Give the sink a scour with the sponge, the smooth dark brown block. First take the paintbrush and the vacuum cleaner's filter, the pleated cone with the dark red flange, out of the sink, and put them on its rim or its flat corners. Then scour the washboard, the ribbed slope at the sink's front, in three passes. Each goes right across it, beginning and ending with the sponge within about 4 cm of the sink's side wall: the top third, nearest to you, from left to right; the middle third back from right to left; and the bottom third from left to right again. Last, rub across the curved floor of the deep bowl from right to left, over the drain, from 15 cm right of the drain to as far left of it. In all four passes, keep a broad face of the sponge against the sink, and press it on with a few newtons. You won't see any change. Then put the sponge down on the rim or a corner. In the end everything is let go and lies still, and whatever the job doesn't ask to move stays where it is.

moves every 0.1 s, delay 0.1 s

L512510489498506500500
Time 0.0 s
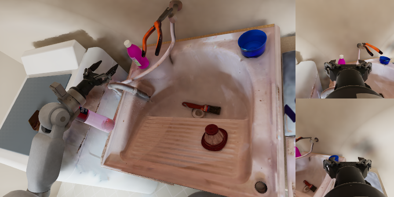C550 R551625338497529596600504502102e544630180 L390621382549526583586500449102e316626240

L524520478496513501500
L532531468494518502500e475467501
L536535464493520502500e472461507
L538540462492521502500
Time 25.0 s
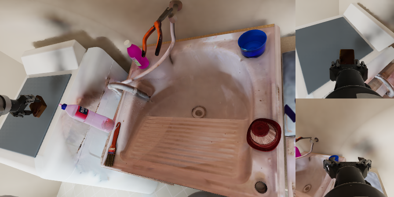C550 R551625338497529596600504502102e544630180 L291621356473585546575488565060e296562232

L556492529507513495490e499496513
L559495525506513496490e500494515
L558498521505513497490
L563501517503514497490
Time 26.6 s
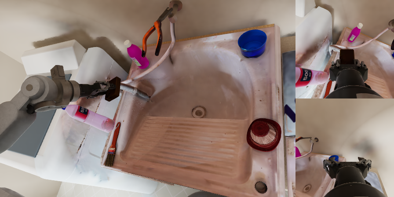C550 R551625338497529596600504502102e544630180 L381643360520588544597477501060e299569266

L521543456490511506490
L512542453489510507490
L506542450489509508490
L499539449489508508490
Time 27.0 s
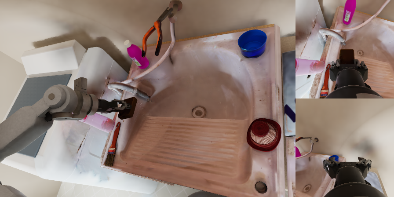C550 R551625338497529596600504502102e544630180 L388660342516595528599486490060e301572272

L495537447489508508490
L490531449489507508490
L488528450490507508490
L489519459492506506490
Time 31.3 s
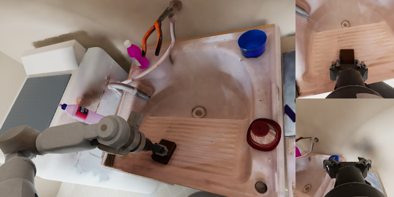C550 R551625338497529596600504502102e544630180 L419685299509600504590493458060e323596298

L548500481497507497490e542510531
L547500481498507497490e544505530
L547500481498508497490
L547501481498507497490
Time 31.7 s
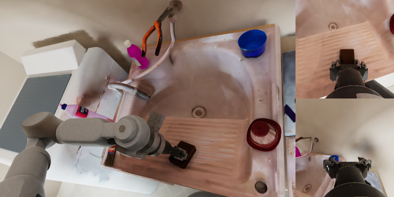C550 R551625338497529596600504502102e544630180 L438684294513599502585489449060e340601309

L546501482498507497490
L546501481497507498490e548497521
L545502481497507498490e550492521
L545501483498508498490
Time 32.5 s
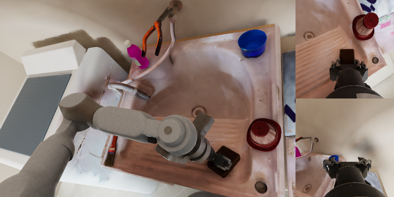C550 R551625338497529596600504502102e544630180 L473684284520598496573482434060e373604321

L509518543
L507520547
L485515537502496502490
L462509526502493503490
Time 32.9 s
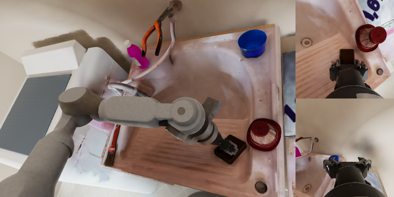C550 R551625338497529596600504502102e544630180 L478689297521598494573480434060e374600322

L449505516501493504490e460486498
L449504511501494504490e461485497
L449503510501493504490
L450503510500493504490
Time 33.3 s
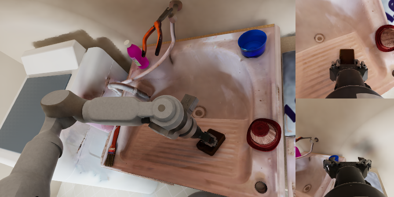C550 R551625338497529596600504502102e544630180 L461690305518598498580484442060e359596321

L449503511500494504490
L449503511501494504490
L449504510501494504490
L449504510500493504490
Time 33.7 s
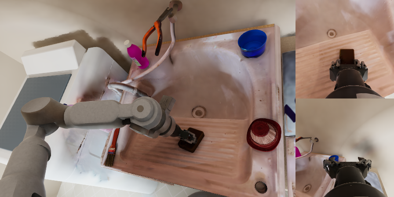C550 R551625338497529596600504502102e544630180 L442691310515599501586488450060e343592315

L449503511500493504490
L449503511500494504490
L448504510500494504490
L447504510500493504490
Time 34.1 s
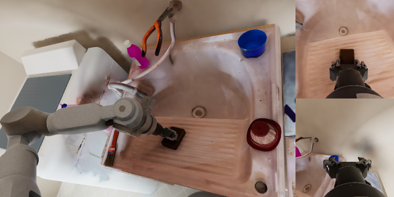C550 R551625338497529596600504502102e544630180 L424691315511599502591491459060e329587307

L447504510500493504490
L448504511500493505490
L448504511500493505490
L448505511500493504490
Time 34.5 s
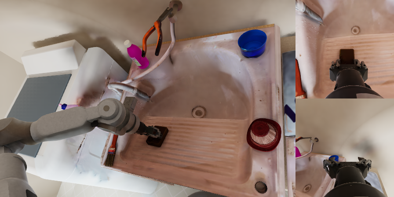C550 R551625338497529596600504502102e544630180 L405691320507600504594494468060e317582297

L451505510500494504490
L454504509500494504490
L471504504500496503490
L485503501500498503490
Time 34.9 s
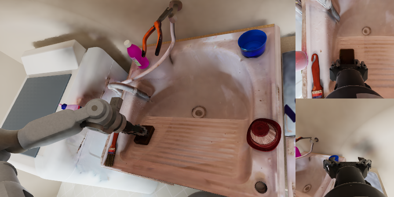C550 R551625338497529596600504502102e544630180 L389692324504600505597497475060e310578289

L495502499
L496502499
L497501499
L497501499
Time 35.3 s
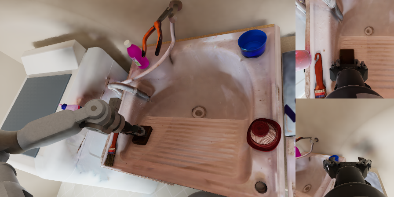C550 R551625338497529596600504502102e544630180 L388692324503600505597499476060e310578289

L497501499
L497501499
L497501499
L497501499
L497501499
L497501499
L497501499
L501506511
L505511523
L507513530
L506514530
L506514530
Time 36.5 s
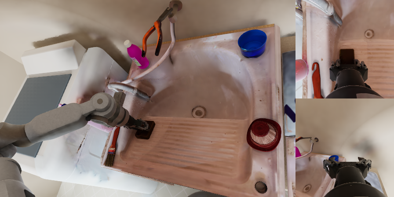C550 R551625338497529596600504502102e544630180 L391695333502600505597499475060e315581294

L506514530
L519509513499502499490
L533504497499505498490
L546501486499507497490e522502521
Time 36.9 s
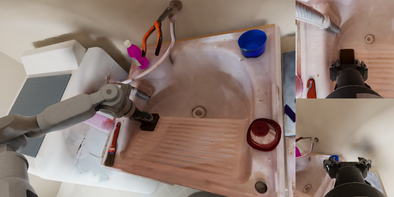C550 R551625338497529596600504502102e544630180 L396699342502600505597499474060e321584301

L552500480498508496490e526502522
L550500478498509496490
L549500479498508497490
L550500478497508497490
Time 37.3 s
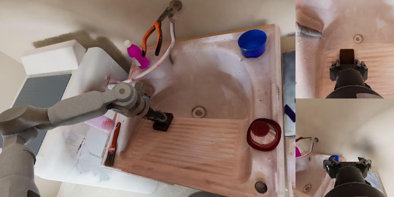C550 R551625338497529596600504502102e544630180 L414699338506600505594496465060e331585309

L550500478497508496490
L549500479497508496490
L549501479498508497490e534504518
L549501479498507497490e536502517
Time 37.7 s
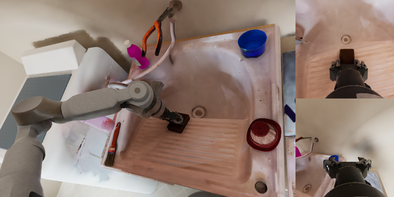C550 R551625338497529596600504502102e544630180 L433698333510599503589492456060e342588316

L548501479497508497490
L547501480497508497490
L548501479498508497490
L549500478497508496490
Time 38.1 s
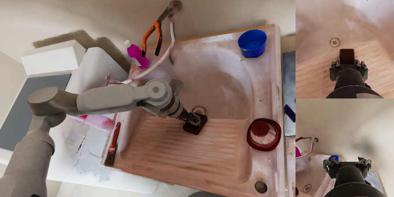C550 R551625338497529596600504502102e544630180 L451698328513599501584489447060e357589322

L548500478497507496490
L547500479498507497490e540500507
L547500479497507497490e542498506
L542501481498507498490
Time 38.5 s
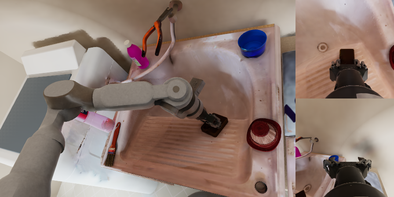C550 R551625338497529596600504502102e544630180 L470697322518598499578485439060e371591325

L537501484498506498490
L522501487498504498490
L508501491
L502487498e499488503
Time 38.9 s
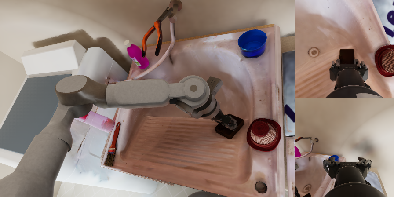C550 R551625338497529596600504502102e544630180 L482698319520598497574483435060e381591326

L503473503499500498490e496479505
L506472522502495490490
L508479539504489483490
L504497551504487482490
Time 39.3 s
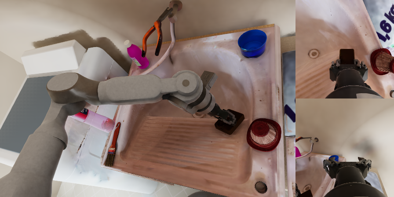C550 R551625338497529596600504502102e544630180 L483691324528596498575477438060e376588326

L506508554503489482490
L501524555502488483490
L499533554502486482490
L494543539502487483490
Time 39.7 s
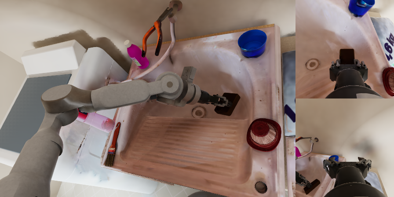C550 R551625338497529596600504502102e544630180 L485697344552585508576459450060e363596322

L491547529502487483490
L492538520501489485490
L492530517501491488490
L497511515501494493490
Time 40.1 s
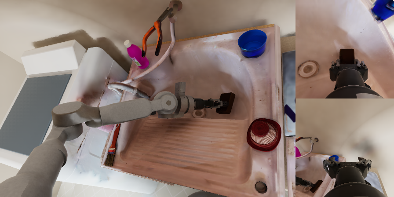C550 R551625338497529596600504502102e544630180 L482715352568571519572442461060e358609315

L500501509501498498490e498507495
L505492507
L503494505
L502495504
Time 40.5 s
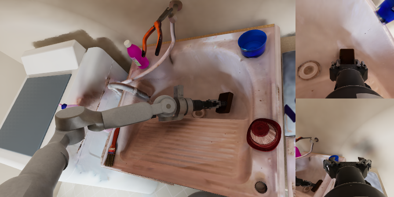C550 R551625338497529596600504502102e544630180 L481717354569569521571440463060e358612313

L502495505
L502495504
L501497503
L501498501
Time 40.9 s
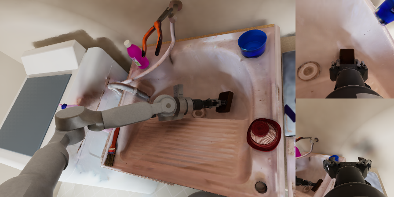C550 R551625338497529596600504502102e544630180 L481716355570569521571440462060e358612313

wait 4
L506508501
L513516501
L514518498
L508515497
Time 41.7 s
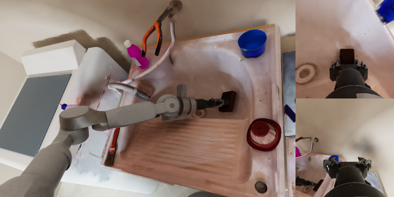C550 R551625338497529596600504502102e544630180 L485719355570568521570440462060e362614313

L504512498
L503511497
L501508498
L499506498
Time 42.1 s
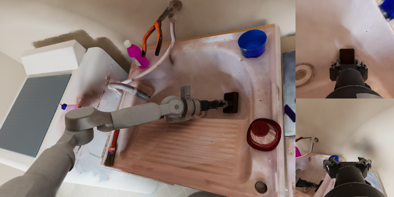C550 R551625338497529596600504502102e544630180 L488722355570568521570440462060e365616313

L499505498
L499504498
L498504498
L498504498
L498504498
L499504498
L499504498
L498504498
L498504498
L498504498
L498504498
L493508500500498506490
L487512501500496511490
L482515502500496514490
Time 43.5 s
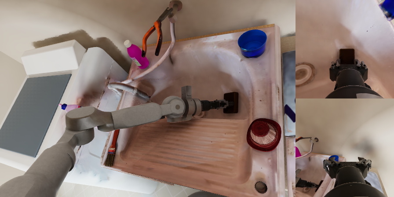C550 R551625338497529596600504502102e544630180 L487723355567571523573442463060e366616313

L478518503501497515490
L477518502501497515490
L477517501501497514490
L476516500501497514490
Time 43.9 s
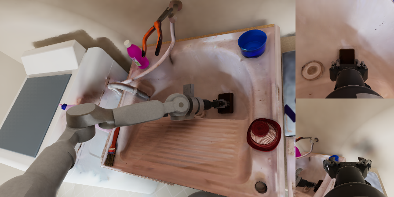C550 R551625338497529596600504502102e544630180 L481727358552581528584458467060e368614315

L474515501501497514490
L470515503502497514490e503503498
L467515504502497514490e502505498
L467514503501497513490
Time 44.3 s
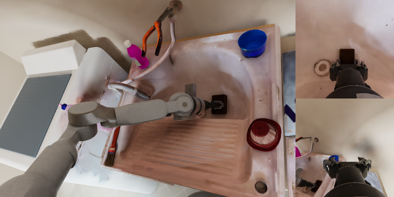C550 R551625338497529596600504502102e544630180 L473730360535588532592474469060e371614315

L467513504501498512490
L467511505502498510490
L467510506502498510490
L464509507501498509490
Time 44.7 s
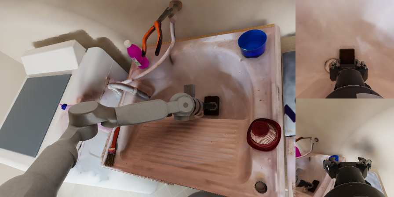C550 R551625338497529596600504502102e544630180 L463732362522591535595488472060e371614315

L463508507501498509490e490502497
L461507508501498508490e488503496
L463507506501498507490
L463506506501498508490
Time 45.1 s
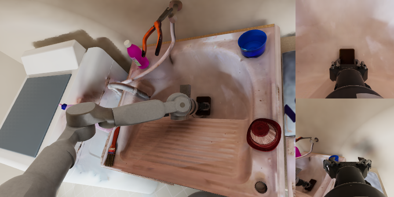C550 R551625338497529596600504502102e544630180 L452733365514592538596497473060e368614315

L464505506502498508490
L465504506502498508490
L462503508502498509490
L462502508502498510490
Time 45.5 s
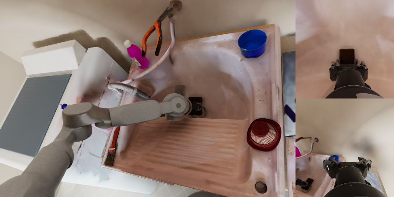C550 R551625338497529596600504502102e544630180 L442733367505591540597506475060e365613315

L461501508502497510490e493503497
L462500507503497511490e495504496
L464500506503496512490
L466498505503496513490
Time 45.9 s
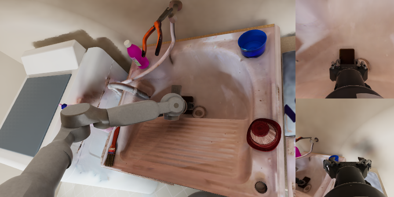C550 R551625338497529596600504502102e544630180 L431731371492590544596519479060e364613315

L467497506504497514490
L468495507504496514490
L470495506504496514490
L473494506505496514490
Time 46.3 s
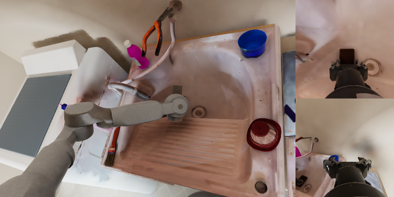C550 R551625338497529596600504502102e544630180 L421729373475584548592536484060e368613315

L475493505505496513490
L476493506505496513490
L476492505506496513490
L477492505506496513490
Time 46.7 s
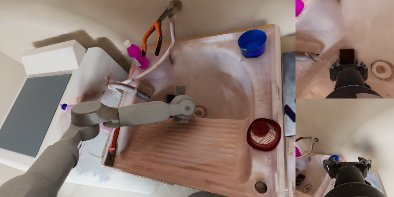C550 R551625338497529596600504502102e544630180 L414725374459575552585552492060e374615315

L478492505506495512490
L485496503504497508490
L490499502502499503490
L498490497
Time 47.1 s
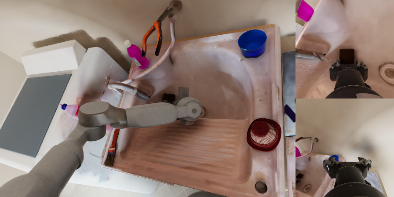C550 R551625338497529596600504502102e544630180 L410722375449566555578562498060e379616315

L505480493
L508486495
L507496498e504493504
Le504495503
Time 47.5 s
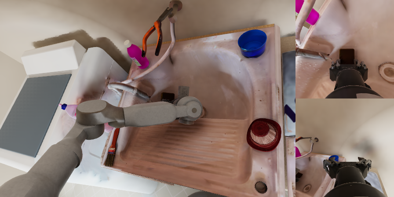C550 R551625338497529596600504502102e544630180 L410717374447565555578563499060e379615316

L502499500
hold
hold
hold
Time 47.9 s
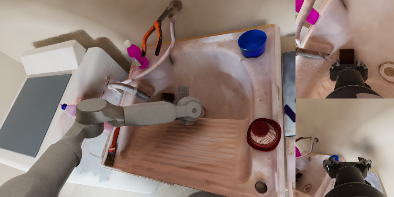C550 R551625338497529596600504502102e544630180 L410717374447565555578563499060e377612317

hold
L497485493497498494490
L493469486494496487490
L494449481494495484490
L501442472493497484490e451445511
L500439471494498485490
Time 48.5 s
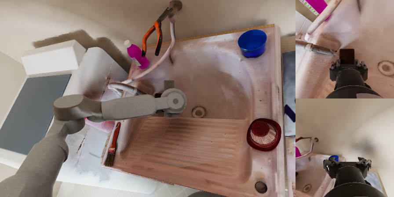C550 R551625338497529596600504502102e544630180 L407703367456577545587549501060e362601319

L494441471494498486490
L484443474493498486490e443456485
L477443479493498486490e439456475
L460455488493498487490
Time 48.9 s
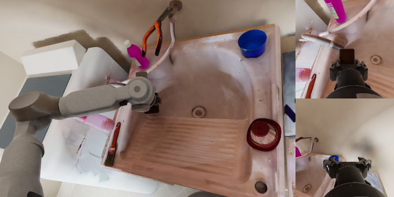C550 R551625338497529596600504502102e544630180 L402680357471589535595530501060e340583315

L451466495493499487490
L443479503493498489490
L445488508494499490490
L454492507495499493490
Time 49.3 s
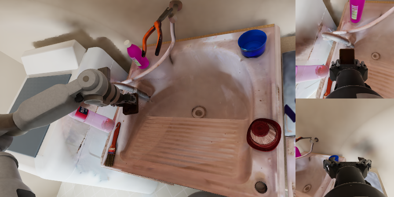C550 R551625338497529596600504502102e544630180 L382668355487596525599513499060e315573296

L463490505495499494490
L483493504497499496490
L492497504
L500499501
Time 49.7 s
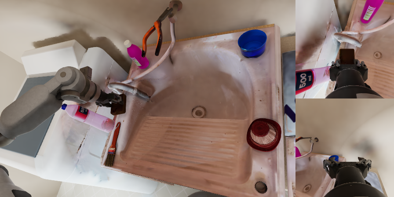C550 R551625338497529596600504502102e544630180 L370666356494598519600506500060e308571285

hold
hold
L500510502505501500490
L500521503509501500490
L500525495504501500490
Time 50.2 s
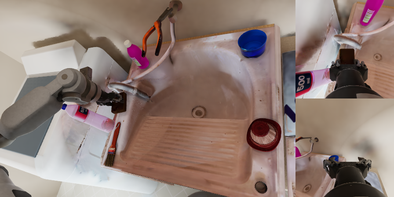C550 R551625338497529596600504502102e544630180 L371668358494597525600506500060e307572284

L500519494
L499509499500500501534
L499505499500500501534
L499502499500500500529
